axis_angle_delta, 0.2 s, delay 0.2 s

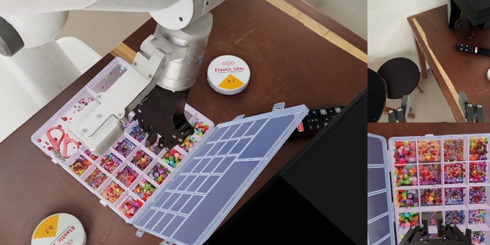R 300 -14 15, 1 -30 -96, -100 -6 0, 11. L 255 441 285, 75 -29 -59, -37 -93 -1, 71. Camera 491 -169 555, -30 34 -89, 74 67 0

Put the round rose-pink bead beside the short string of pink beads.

right position: 0.0 0.2 -0.2; rotation: -0.09 -0.96 0.26 0.1; gripper: 1.1
